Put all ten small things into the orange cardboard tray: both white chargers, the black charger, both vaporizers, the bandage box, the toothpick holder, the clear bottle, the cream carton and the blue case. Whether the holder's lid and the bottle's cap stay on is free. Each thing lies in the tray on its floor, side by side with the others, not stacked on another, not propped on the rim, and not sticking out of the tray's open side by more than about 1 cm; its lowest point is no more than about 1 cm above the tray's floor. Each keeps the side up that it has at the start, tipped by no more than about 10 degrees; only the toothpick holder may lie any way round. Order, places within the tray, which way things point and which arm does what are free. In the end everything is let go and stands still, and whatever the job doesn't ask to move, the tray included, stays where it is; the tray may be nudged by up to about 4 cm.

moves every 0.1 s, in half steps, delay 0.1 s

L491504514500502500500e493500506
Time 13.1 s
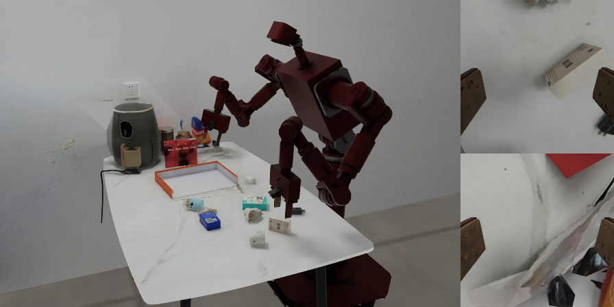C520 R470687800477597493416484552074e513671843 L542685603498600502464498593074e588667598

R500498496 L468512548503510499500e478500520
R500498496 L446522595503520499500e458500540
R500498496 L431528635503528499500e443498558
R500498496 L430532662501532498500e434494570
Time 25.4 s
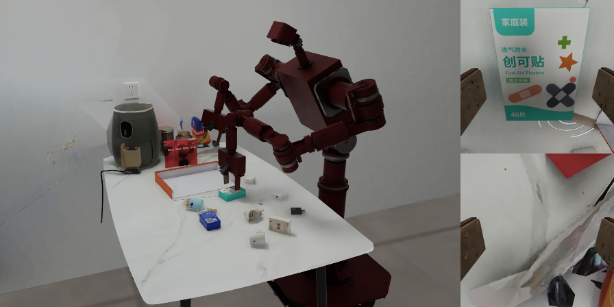C520 R470687800477597493416484552074e513671843 L498700690501600499443501582073e543636635

L524488405506510483500e519522432
L538480367508514479500e529530409
L548474345510516478500e542532398
L554472341513516481500e550530399
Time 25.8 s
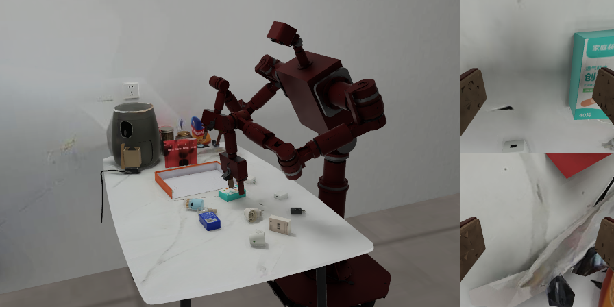C520 R470687800477597493416484552074e513671843 L504697668513599503451504587073e547640621

L556472352512514485500e553526409
L551476378509510488500e546518427
L534486425507506494500e531510456
L513494471e513506481
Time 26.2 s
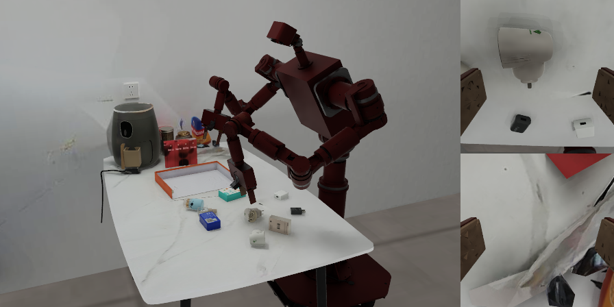C520 R470687800477597493416484552074e513671843 L514691640524597509460501592073e556645605

L502498494
L500500500
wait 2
R500504489498502499500e501502492
R498514459494508498500e501510468
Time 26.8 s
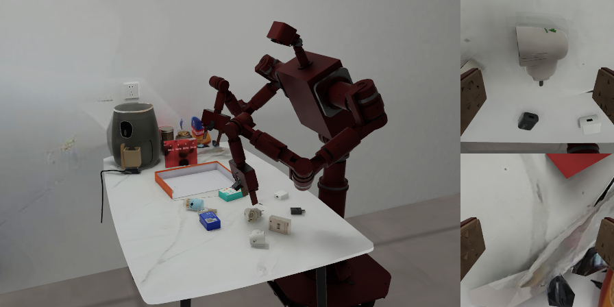C520 R470687800477597493416484552074e513671842 L515691638524596510460500592073e558646603

R501526417489512494500e500518436
R505534376488516493500e504522408
R513534343485520494500e509522384
R525528317485522494500e515516365
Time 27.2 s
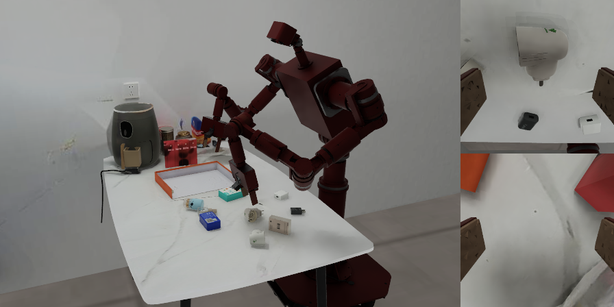C520 R471694780480597488422492562074e514674827 L515691638524596510460500592073e558646603

R539518301486520497500e523508355
R551504291488518504500e534496350
R564488291486516508500e541486353
R573470301487512512500e548474364
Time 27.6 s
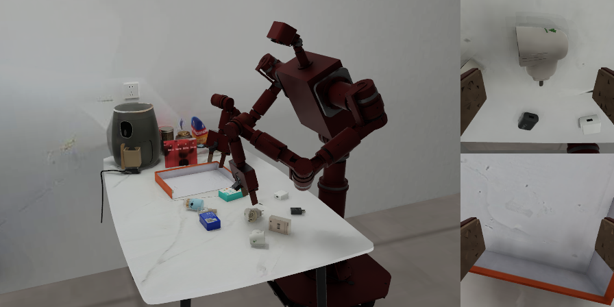C520 R479697738477596482434498575074e519676798 L515691638524596510460500592073e558646603

R577456319486510516500e549468377
R574446344485508518500e551464397
R567446375486506516500e546466417
R553452409488504515500e535472440
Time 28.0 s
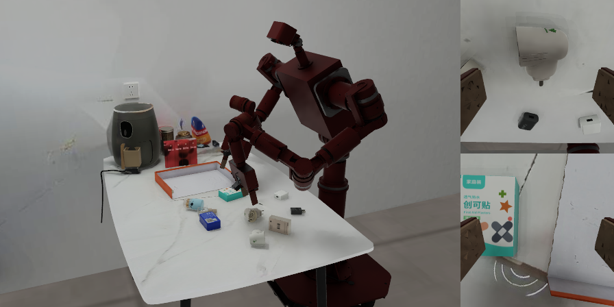C520 R494688703465590475441499580074e529670775 L515691638524596510460500592073e558646603

R532470448492502510500e521482465
R512488479e509492486
R501498496
hold
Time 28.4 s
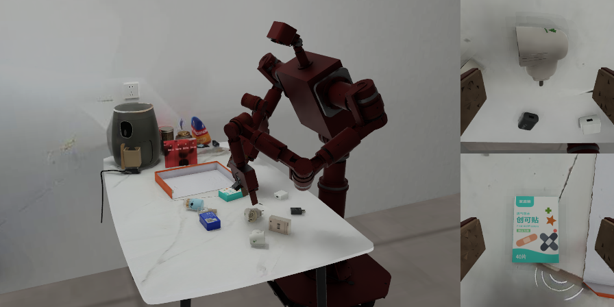C520 R500683693460587471442500581074e533667768 L515691638524596510460500592073e558646603

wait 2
R500512500
R502524501
R502528501
R503530499e527512508
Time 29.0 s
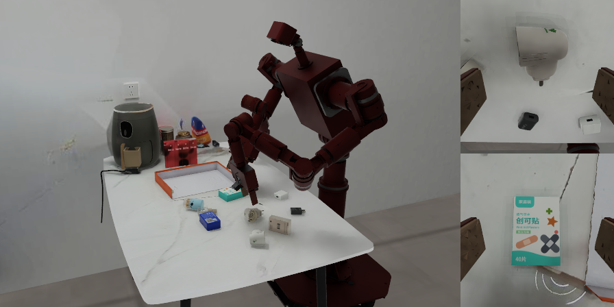C520 R500685693459586471442500581074e534668769 L515691638524596510460500592073e558646603

R503530499e530510507
R502528501
R502522501
R502522501
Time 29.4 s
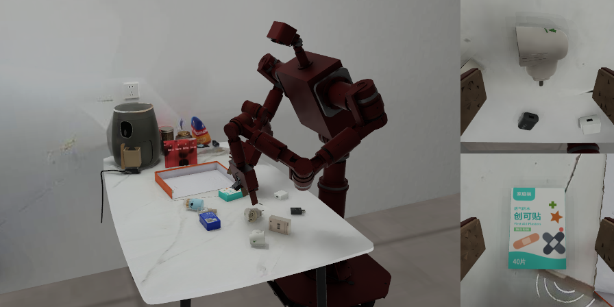C520 R500691692459586471442500581074e538670771 L515691638524596510460500592073e558646603

R503526499
R503528499501502498500
R502528501e517506506
R502528501e518508509
